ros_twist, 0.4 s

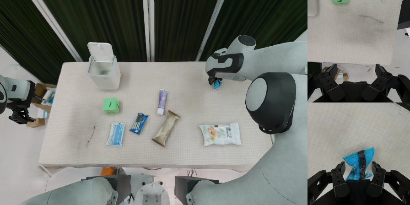R 596 -356 42, 2 2 -100, 44 -90 0, 59. L 328 491 231, 0 0 -100, -100 -7 0, 85. Camera 104 -5 870, 39 1 -92, 2 -100 0

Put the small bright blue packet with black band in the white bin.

right_twist: {linear: {x: -0.010, y: 0.158, z: 0.205}, angular: {x: 0.10, y: -0.26, z: -0.21}}
right_gripper: {position: 0.019}
left_twist: {linear: {x: 0.000, y: 0.000, z: 0.000}, angular: {x: 0.00, y: 0.00, z: 0.00}}
left_gripper: {position: 0.085}
